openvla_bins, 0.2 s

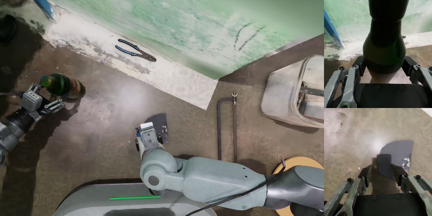R -61 105 816, -17 -18 97, 96 -25 13, 47. L -325 -83 683, 45 -71 53, 81 58 8, 66. Camera 880, 12 -3 -99

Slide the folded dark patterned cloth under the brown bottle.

120 121 142 127 128 143 92 128 128 128 128 128 128 62
